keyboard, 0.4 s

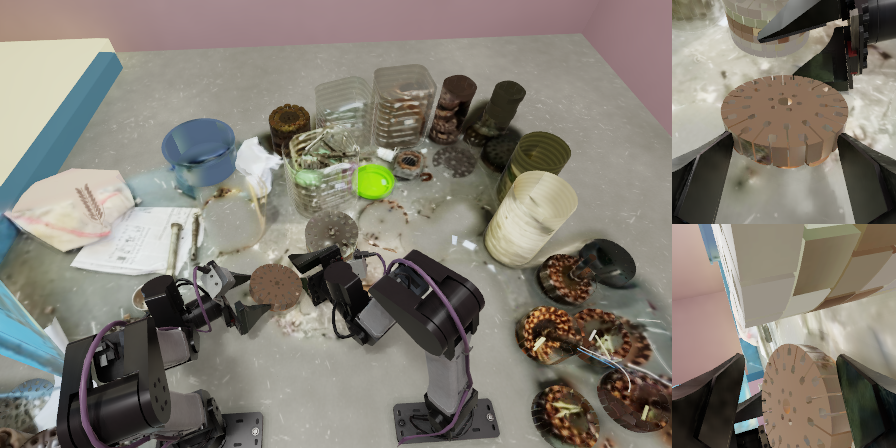R -84 790 417, -50 36 79, 22 93 -29, 75. L -177 766 346, 79 16 60, 61 -2 -79, 86. Camera 837, 0 82 57, 100 0 0

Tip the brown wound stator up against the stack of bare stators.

R> d2 r3 w3 i1 j1 L> d5 r3 w7 k2 q2 x5
